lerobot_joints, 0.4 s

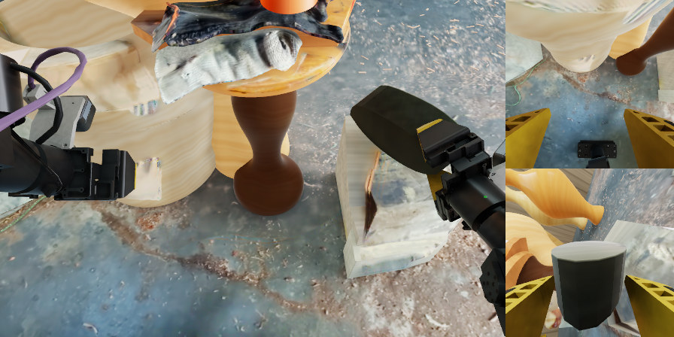R joints -9 57 41 2 -25 63, 353 -215 283, 93 28 -23, -11 -40 -91, 90. L joints 13 77 99 -82 6 11, 280 279 322, 49 0 -87, 1 -100 0, 93. Camera 12 8 721, 58 8 -81, 5 -100 -7
{"right_j1.pos": -8.7, "right_j2.pos": 57.3, "right_j3.pos": 40.9, "right_j4.pos": 1.7, "right_j5.pos": -24.5, "right_j6.pos": 62.9, "right_grip.pos": 97, "left_j1.pos": 13.2, "left_j2.pos": 77.5, "left_j3.pos": 98.7, "left_j4.pos": -82.5, "left_j5.pos": 6.4, "left_j6.pos": 11.3, "left_grip.pos": 100}

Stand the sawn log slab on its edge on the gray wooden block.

{"right_j1.pos": -12.6, "right_j2.pos": 60.3, "right_j3.pos": 40.5, "right_j4.pos": 2.9, "right_j5.pos": -33.6, "right_j6.pos": 78.9, "right_grip.pos": 55, "left_j1.pos": 13.2, "left_j2.pos": 77.5, "left_j3.pos": 98.7, "left_j4.pos": -82.5, "left_j5.pos": 6.4, "left_j6.pos": 11.3, "left_grip.pos": 100}
